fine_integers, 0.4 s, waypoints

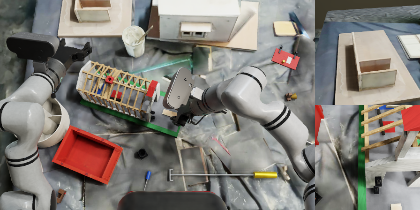R 358 -48 47, 13 36 -93, 94 -34 0, 29. L 518 235 162, 81 -11 -58, -15 -99 -1, 64. Camera 108 2 853, 32 1 -95, 0 -100 -1
35755,-4754,4717,-23601,-16532,-4622,2880,51782,23468,16162,27310,-2144,14186,6420

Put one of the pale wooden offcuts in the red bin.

35994,-4131,3182,-23595,-16526,-4645,2938,51782,23468,16162,27311,-2144,14186,6420
